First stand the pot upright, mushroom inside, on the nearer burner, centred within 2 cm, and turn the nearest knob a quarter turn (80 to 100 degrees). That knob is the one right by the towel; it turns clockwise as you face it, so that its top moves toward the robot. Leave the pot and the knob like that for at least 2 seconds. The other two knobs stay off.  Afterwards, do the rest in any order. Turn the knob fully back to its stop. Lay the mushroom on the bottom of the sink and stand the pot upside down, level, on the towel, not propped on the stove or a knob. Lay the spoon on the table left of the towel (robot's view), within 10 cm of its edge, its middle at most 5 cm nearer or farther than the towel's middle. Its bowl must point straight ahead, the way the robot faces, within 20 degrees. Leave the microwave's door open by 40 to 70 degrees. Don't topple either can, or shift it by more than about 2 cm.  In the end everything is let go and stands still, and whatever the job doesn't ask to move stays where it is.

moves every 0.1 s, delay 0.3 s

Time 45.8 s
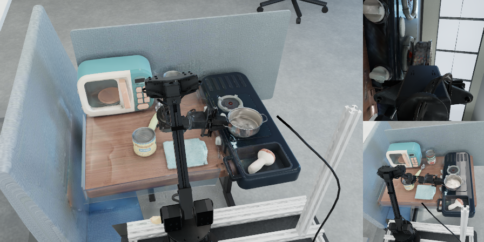C543 R530666430598514517488599488002

R471490496492496500498
R470492496492496500498
R466492492487497499498
R472493495492496500498
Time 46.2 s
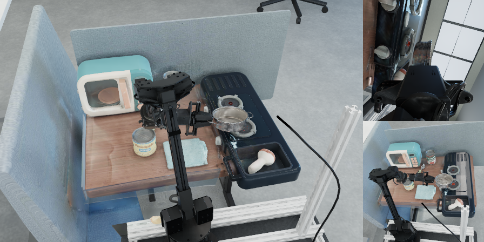C543 R518662426597516519491595470002

R471494497494496500498
R471496494491498500498
R471497495492497500498
R481498498496497500498
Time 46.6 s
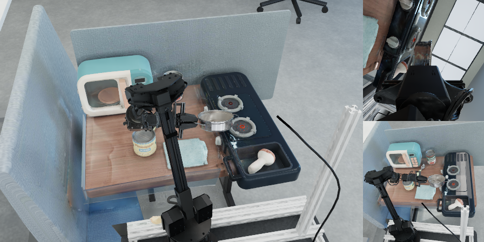C543 R509661423597516517493589454002

R484497498496498501498
R484497497495499500498
R483497498496498500498
R486497498496498500498
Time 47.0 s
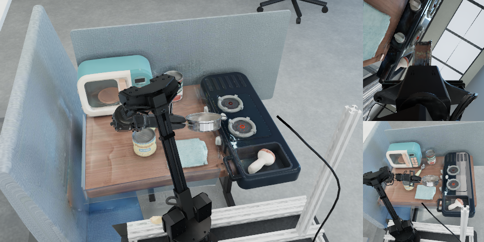C543 R502660421597518518494584446002

R488498498497499500498
R488498499497499500498
R488498499497499500498
R489499498497499500498
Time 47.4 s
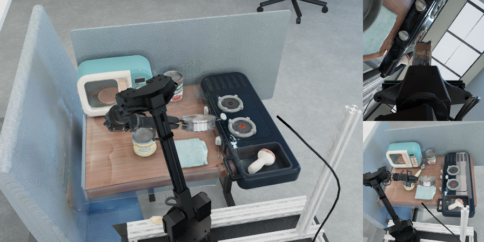C543 R498659420596519518495581442002

R490498498
R493498500477494496498
R495498501455489492498
R496498500451488491498
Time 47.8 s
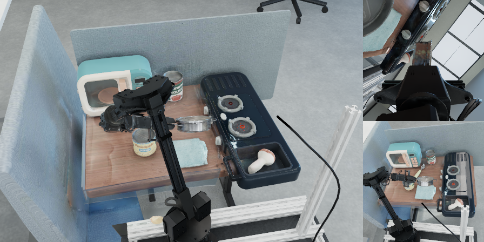C543 R495659419596519518496579438002

R495498500451488491498
R496498500450488491498
R496498500450488491498
R496498500451488491498
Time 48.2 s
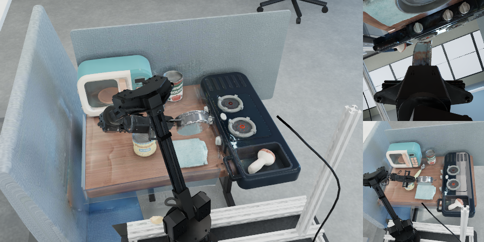C543 R494659419596519520517516403002

R497498500451488491498
R496498500451488491498
R496498499451488491498
R496498499451488491498
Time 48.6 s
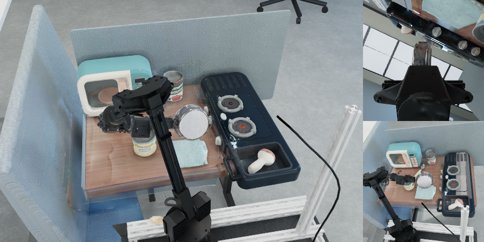C543 R494659420595521522530441425002

R496498499451488491498
R497498500473493495498
R497498500495499499498
R497498499
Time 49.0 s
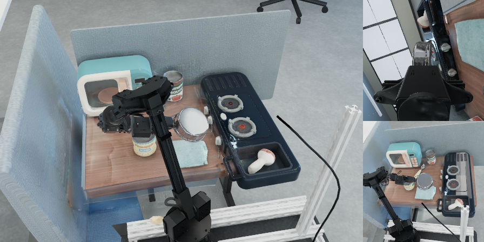C543 R494660420595523521525403495002

R497498499
R497498500
R497498500
R497499500
R498499500
hold
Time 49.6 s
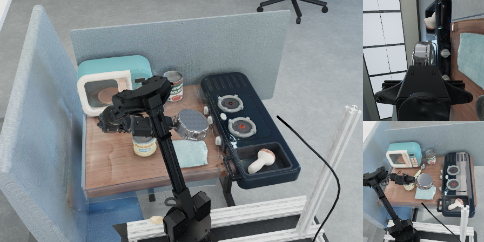C543 R494660420595523521524403500002

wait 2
R501511498498493500498
R502522495496486499498
R503528494496485498498
R503527494496488498498
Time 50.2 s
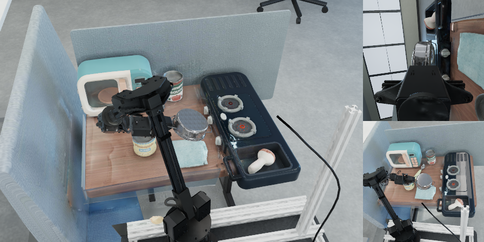C543 R493660420594524523525403501002

R501521495497491498498
R502517497498496498498
R502516498
R502516499499498499498
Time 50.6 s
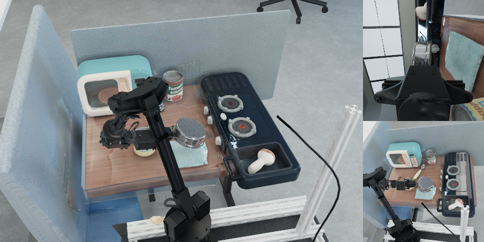C543 R493669418589524538523403508002

R501513499
R501510499
R502507499
R502507499
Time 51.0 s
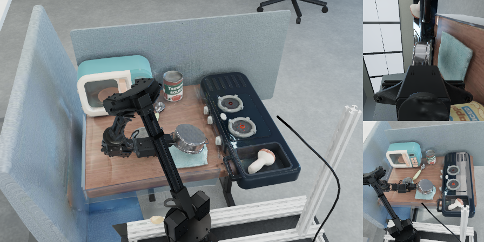C543 R493674418589524539522403509002

R501509500
R501509500
R501508500
R501504500
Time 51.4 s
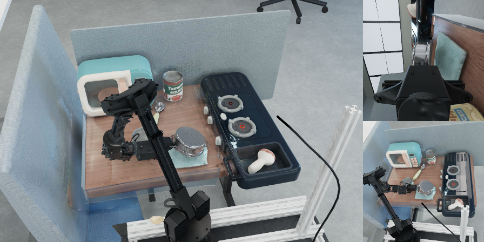C543 R494677418589524539522403510002

R501502500
R501502500
R501502500
R501502500
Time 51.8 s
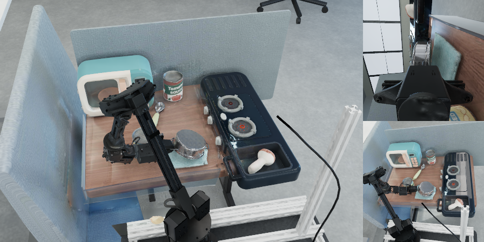C543 R494678418589523539521403510002

hold
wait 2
R500501500499500501540
R500501500500500501540
R501500499500500499536
